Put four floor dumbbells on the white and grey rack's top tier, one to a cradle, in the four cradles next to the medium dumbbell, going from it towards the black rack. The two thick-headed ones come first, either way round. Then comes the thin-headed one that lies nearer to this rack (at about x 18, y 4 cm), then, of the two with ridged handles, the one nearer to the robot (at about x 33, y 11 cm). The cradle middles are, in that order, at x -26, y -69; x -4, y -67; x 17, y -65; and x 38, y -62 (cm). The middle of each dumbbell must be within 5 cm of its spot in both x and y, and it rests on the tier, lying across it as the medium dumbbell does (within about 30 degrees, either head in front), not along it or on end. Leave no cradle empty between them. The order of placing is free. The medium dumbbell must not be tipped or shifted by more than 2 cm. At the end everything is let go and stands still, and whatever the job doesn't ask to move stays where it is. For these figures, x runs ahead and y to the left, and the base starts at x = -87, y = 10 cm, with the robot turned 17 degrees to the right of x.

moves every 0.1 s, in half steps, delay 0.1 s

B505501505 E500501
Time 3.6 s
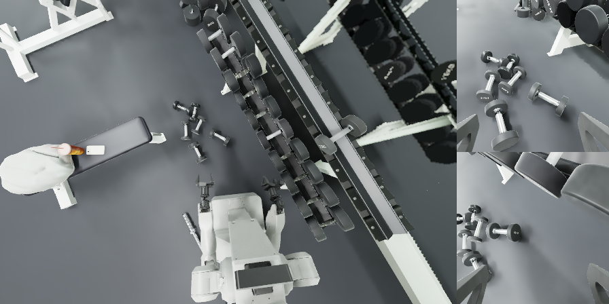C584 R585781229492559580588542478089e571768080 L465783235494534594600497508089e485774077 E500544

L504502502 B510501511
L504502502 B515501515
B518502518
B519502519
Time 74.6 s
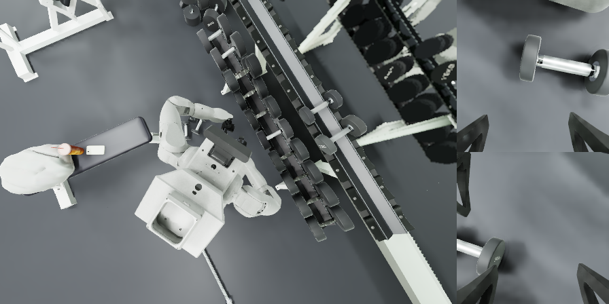C584 R540849311516575564597498477071e577770186 L508860337497596472405506532071e419748346 E500544

R446654476478526515500 L428610505495516518500
R458630485480524513500 L438594505497514517500
R469608494483522511500e406536532 L448580509498512516500
R478572503491514508500e425524524 L461558502498510511500e522530471
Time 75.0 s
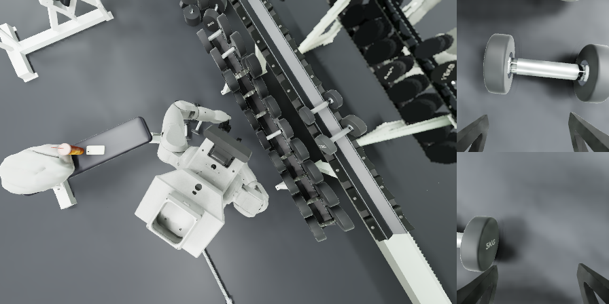C584 R535876307521585549592501460071e560778191 L499877340487594470408500540071e425754341 E500544

R475554495493510507500 L467544498499508510500e514526474
R466532489494502506500 L468530488498504508500
R476516490 L469520490500502507500
R484504494 L473512492502502506500
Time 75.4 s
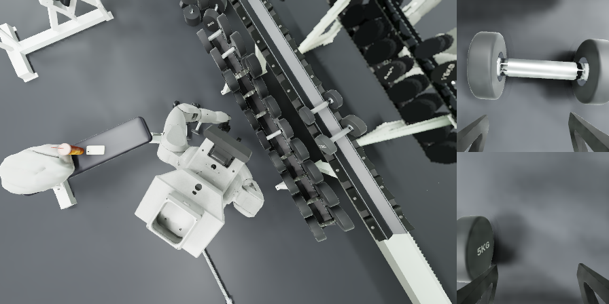C584 R533883307522586545590501456071e552781194 L498882340485594469409500542071e428757339 E500544

R486502493 L474512493502502506500
R487502495 L472512495502502506500
R491502497 L472512495502502506500
R493502497 L478508493
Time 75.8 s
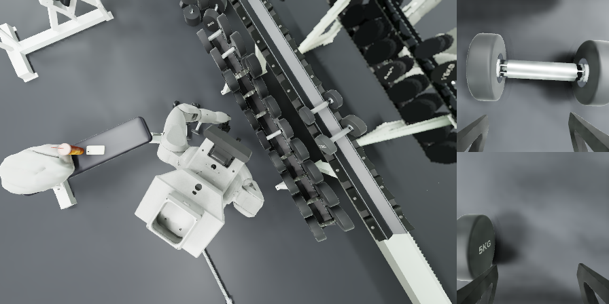C584 R533883308521586546590501456071e552781194 L497882339484594469410499543071e428758338 E500544

R495502496 L486506497
R496500498 L494502502
hold
hold
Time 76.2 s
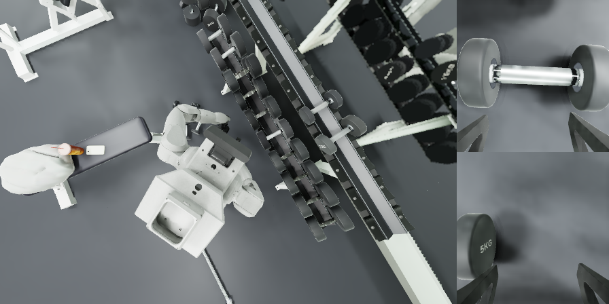C584 R533883307521587546590501456071e551781194 L495883339483594469410498543071e427758338 E500544

B500505499
B499509497
B498514496
B497518495
B496519494
B496520494
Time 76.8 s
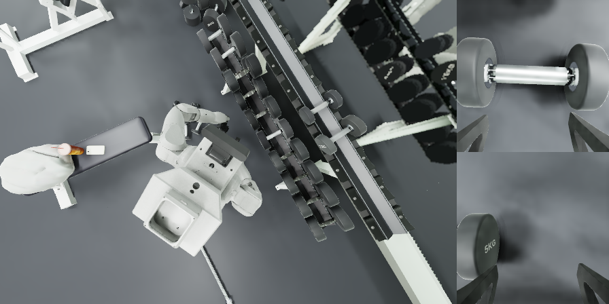C584 R530883309521587545589502455071e548781195 L493883340482594470410498544072e425758340 E500544

B496520495
B496520495
B496520495
B496519494
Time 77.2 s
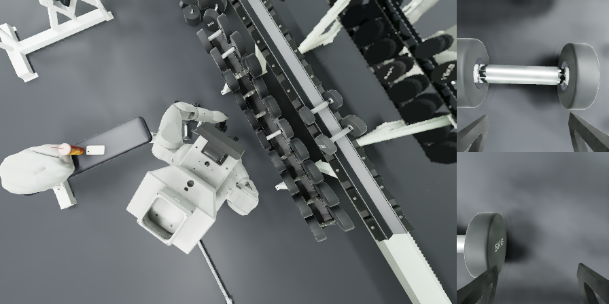C584 R526883310522587545589502454071e542781196 L489883342482594470411498545072e421758343 E500544

B496519494
B496519494
B495519494
B495520495
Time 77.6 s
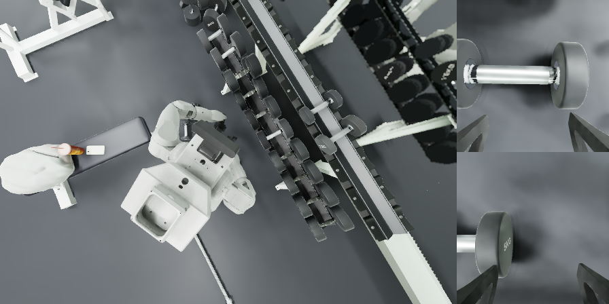C584 R522883311522587545588502453071e538781197 L486883344482594470411498546072e418758345 E500544

B495520495
B496520495
B496520495
B496519494
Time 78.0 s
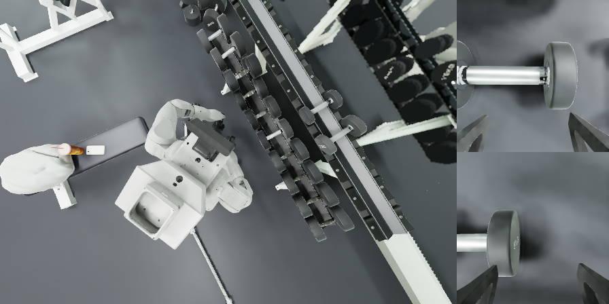C584 R518883312523587545588502452071e533781198 L483883346481594470412498547072e415758347 E500544

B496519494
B496519494
B496520494
B496520495
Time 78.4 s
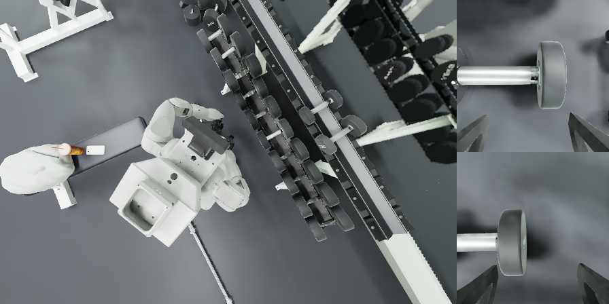C584 R515883314523587544587502451071e528781200 L479883347481594470412498548072e412758350 E500544

B495520495
B495520494
B495519494
B496519494
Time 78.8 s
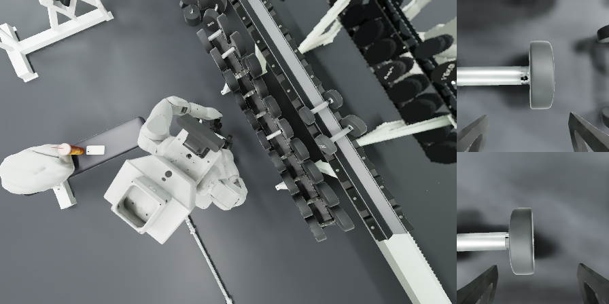C584 R511883315524587544587502450071e522781201 L476883349481594471413498549072e408758352 E500544

B496519495
B497515496
B498510498
B499506499
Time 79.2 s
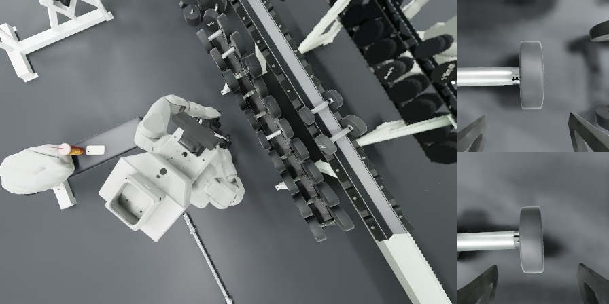C584 R508883316524587544586502449071e519781202 L473883351480594471413498550072e406758355 E500544

hold
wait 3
R500504503 L499504496
R500510503 L496508495
R499520506499498498500 L493518491499498498500
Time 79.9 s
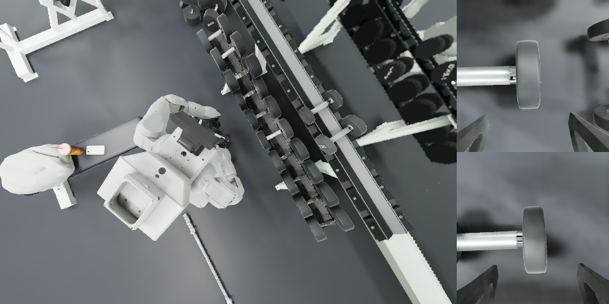C584 R507885316524587543586501450071e517781203 L472884352480594471413497550072e405758354 E500544

R497526510 L492528483496496498500
R498532517502496499500 L487538477
R498534520 L487542477497498500500
R502540516e476508534 L491544476
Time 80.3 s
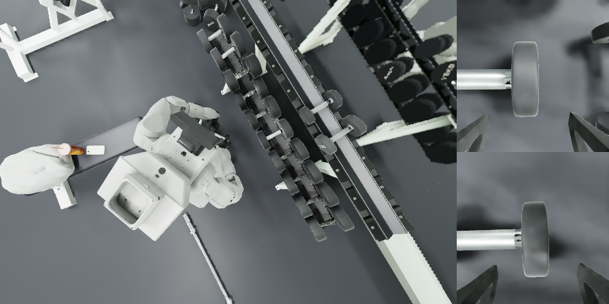C584 R507891317523587544587501451071e516782207 L470890349482594470412498548072e407760352 E500544

R504542518500500497500 L492546481498498497500
R502540519 L495546484
R501538517 L495544484
R504532518 L496540485
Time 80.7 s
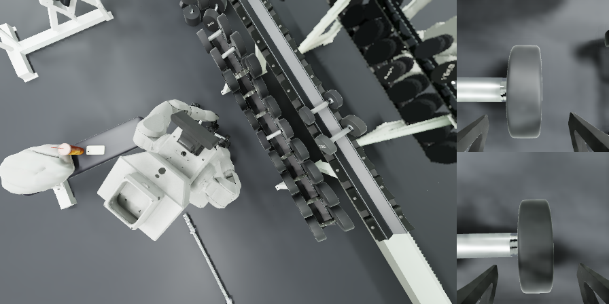C584 R508900319524587544587501451071e512783213 L468899348483594470412500547072e410764347 E500544

R504528515 L500534484
R500520513 L502524486
R497514510 L501516489
R497504510 L499508493
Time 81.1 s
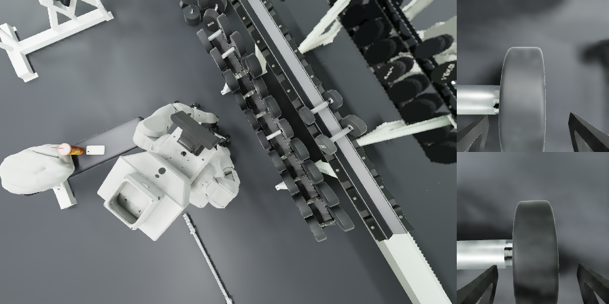C584 R509904320524587544587500451071e510783218 L469904346484594469412500547072e414766344 E500544

R498498507 L499502496
R499498506500498500460 L498500494498500501460
R501498504500498500460 L499500496498500501460e498506491
R499498506500500500460 L499500496498500501460
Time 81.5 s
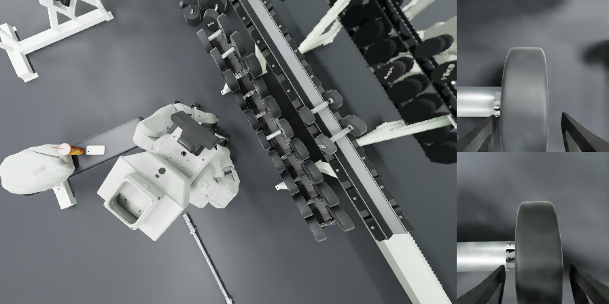C584 R509905321524587544587501451037e510783219 L469904346484594469412500547038e415767343 E500544

R500498503499500498463 L497502492498500501463
R497498502500498500467 L495502497500502500467
R497498502500500500467 L496502498500502500467
R497498502500500500467 L496500498500500500467
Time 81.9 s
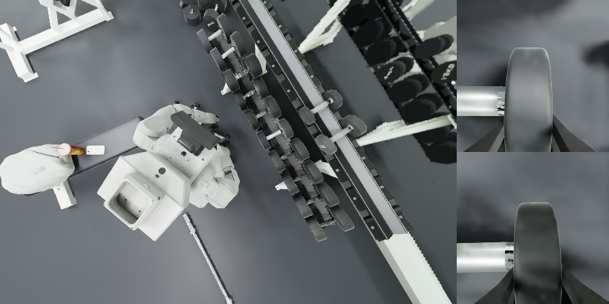C584 R509905321524587544587500451034e510783219 L469904346484594469412500547034e415767342 E500544

R503492513503500498490 L497498500
R507484525506500498490 L500496503498502501490
R510478533508500497490 L501494507
R514474540511500494490 L503490508
R516468549512502493490 L505488509
R519462556515502493490 L503488510497502502490
R522450567518502494490 L503480510
R525440577519502492490 L506474513496504501490
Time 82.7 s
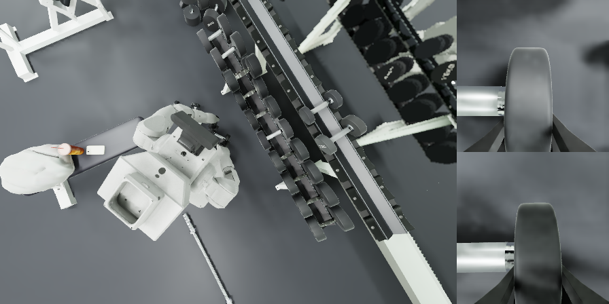C584 R509905321525586544588499452034e510783219 L469904346484594468412500547034e414767343 E500544

R525430574519504492490 L506464513
R527420573518504494490e508498497 L508454514496504501490
R538410577518504491490 L518444519
R544404582520504490490 L527438525
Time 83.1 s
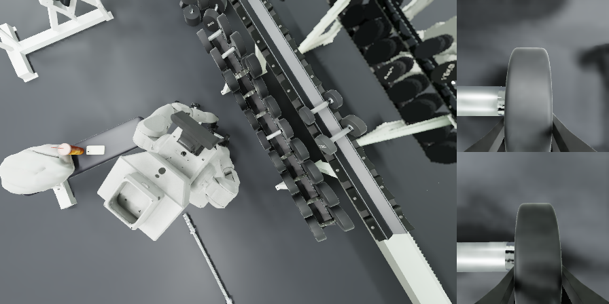C584 R507901321523587544588500453034e511783216 L468900346483593468411499546034e411765345 E500544

R552396589520506490490 L535434531
R557392592520506490490 L538430536498504497490
R560392595520506490490 L541430539499504496490
R558394597520506490490 L541432539
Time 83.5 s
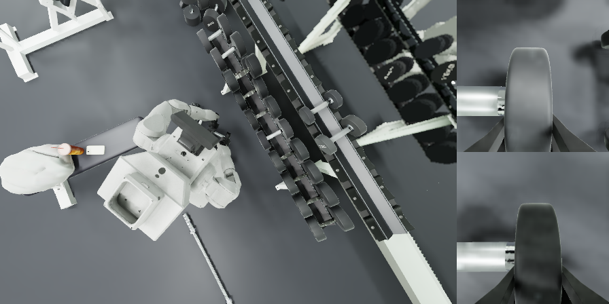C584 R510893325524586544588500453034e513783214 L471892349483593468411500547034e408762350 E500544

R556398593521506491490 L538436536
R556402591521506491490 L539440533e507470535
R553410583520506490490 L535450528e510472533
R549418581520508490490 L534456527498504497490
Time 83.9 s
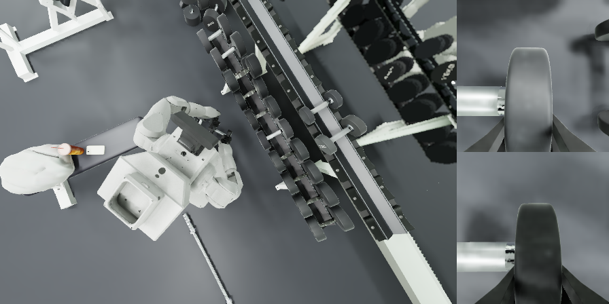C584 R513886328524586544588500453034e516782214 L474886353483593469412499547034e407759354 E500544

R546424578520506490490 L529462521
R541430575518506491490 L524468517
R540432570518506491490 L521472514
R540434570518506491490 L521472511
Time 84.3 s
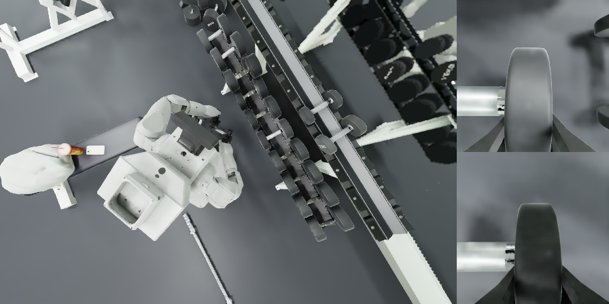C584 R514886329524586544588500453034e516782214 L474885354483593469411500547034e408758355 E500544

R539434569518506491490 L521472511
R539434569518506491490 L523472513
R542434569520506490490 L521476511
R537442563518506491490 L521480507
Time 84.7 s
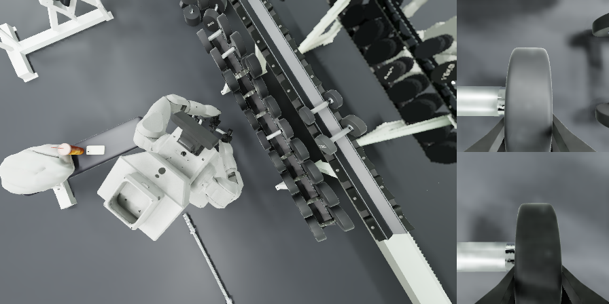C584 R514884330525586545588500452034e517782214 L475884355483594469412499547034e408758355 E500544

R534446560517506492490 L517482505
R531448555517504492490 L513486500
R529450553517504492490 L512488499
R527454550515504493490 L510488497
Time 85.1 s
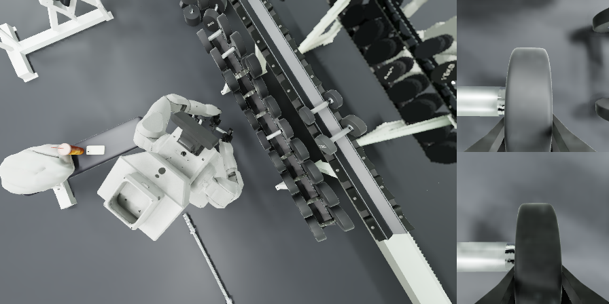C584 R515883331525585545588499452034e517782214 L476883357483594469412500547034e408757356 E500544

R526456549515504493490 L509490495
R523458545515504493490 L506492495
R523458545513504494490 L505494493
R522460544513504494490 L504494492
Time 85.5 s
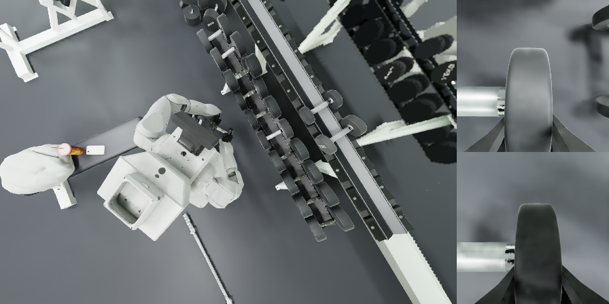C584 R516883332526585546588499452034e517782214 L476882357483594470412500547034e408757356 E500544

R523460543513504494490 L504496492
R521464540512504496490 L503496490
R520466538512504496490 L503498490
R518468536512504496490 L501498489
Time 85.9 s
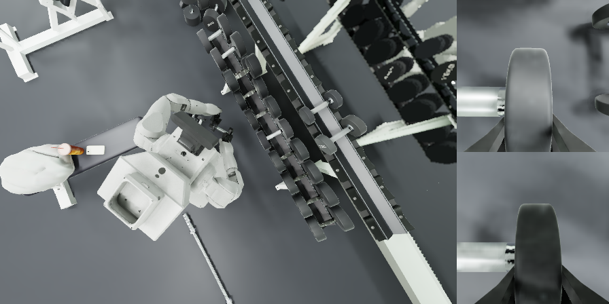C584 R516882333526585547588499452034e517782214 L477882358483594470412500547034e408757357 E500544

R517468535510504497490 L501498489
R516468530509504498490 L501494494500500500490
R514470524506504498490 L498488501
R515460519506504498490 L501474504504500502490
R513454513506504501490 L503464510
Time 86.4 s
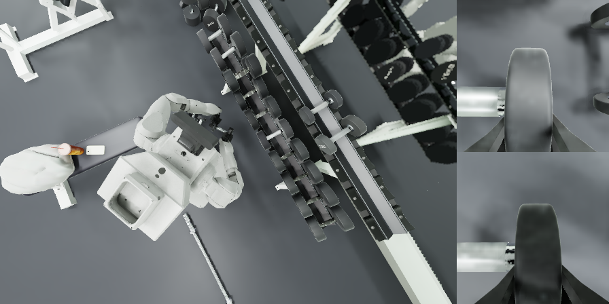C584 R516880333526584547588500452034e518782213 L476880358483594470412499547034e407755358 E500544

R513444507506504501490 L506450513507500502490
R514438504504504502490 L508440519510500503490
R510430503505504503490 L506428523512498506490
R506428501505502503490e496496465 L504420530514498504490
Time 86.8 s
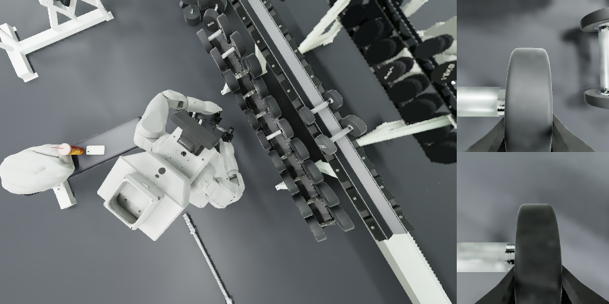C584 R516869333524584548587504451034e519781208 L477867358480594473413495549034e402751362 E500544

R505424503505502503490e490498465 L504418530514496504490
R501424502505502503490 L502418529514496504490
R498426501508500504490 L498418527515494506490
R500424503508500504490 L499418524517494505490
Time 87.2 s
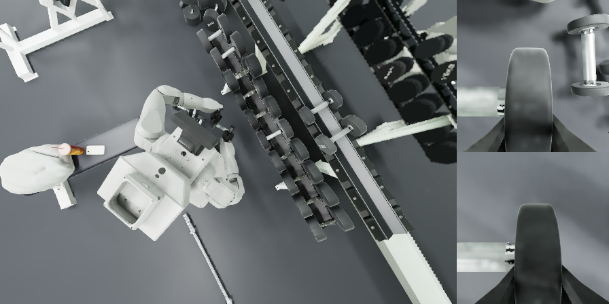C584 R516858333522583551587507450034e518781203 L477854359477594476413491549034e398745366 E500544

R501422504508500504490e489498473 L499418524515492503490
R499420508508500504490e480500475 L498416527515492503490
R496420511510498503490 L497414528517492505490
R493418513512498503490 L494414528517492505490
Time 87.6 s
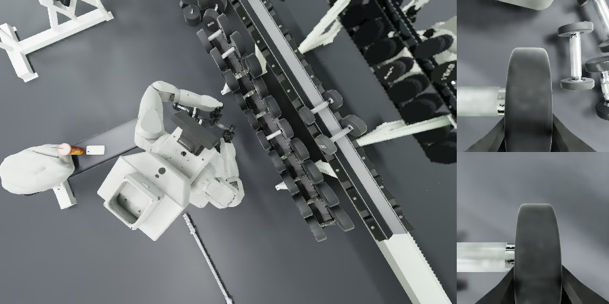C584 R515844333520581555587512452034e518780198 L476838359475595481413487548034e392739370 E500544

R493414513512496503490 L494412525515490503490
R494412512512496503490e481500482 L495410522517488502490
R492408516514494502490e476500483 L493408521518486501490
R486406518517494502490 L490406523518488501490
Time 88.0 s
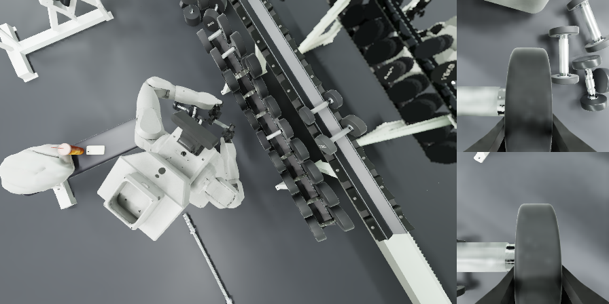C584 R515832334518579559588514455034e517779195 L475824358476596485412485545034e387733373 E500544

R483404524517492502490 L486406524518486501490
R487400526518490501490 L488404520520482500490
R491394527520488500490e507498499 L489400519520480497490
R492388532522488498490e511498504 L489398519522480495490
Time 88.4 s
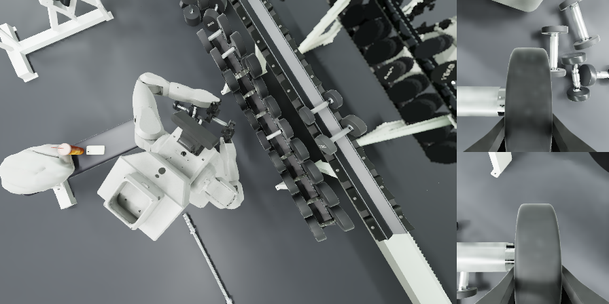C584 R513817337515574566591516461034e518779194 L472809358477597490409483538034e381727375 E500544

R493380536523486497490 L490398520522478493490
R493378539525484496490 L488398520524474491490e463442514
R496376544527482492490 L491404517523472487490e464440513
R499376547528482491490 L496406521524472486490
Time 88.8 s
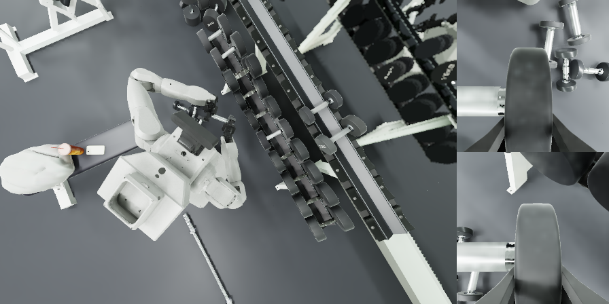C584 R513800342511566574595515472034e524778196 L469792358483599498405484527034e374719376 E500544

R506376549528480491490 L503412520525470483490
R510378548527480489490 L506420518524470481490
R514382547527482489490 L515428519520470480490
R518384549527482489490e582472542 L520432520521470478490
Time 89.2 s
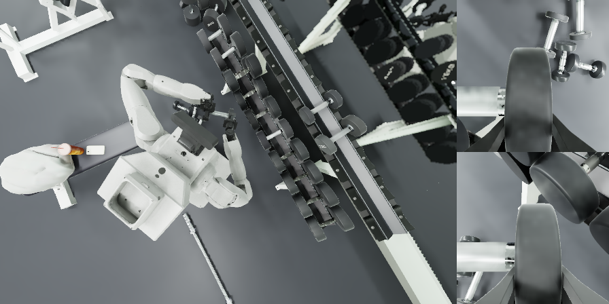C584 R514785349505557582599509487034e536775201 L469779358491599507401491512034e369712377 E500544

R522382551526482487490e587466546 L529434521520470477490
R528378552526482485490 L537434521520470474490e497470510
R538374551526482485490 L548434526519470472490e507472512
R542372553526482485490 L559430530519472470490
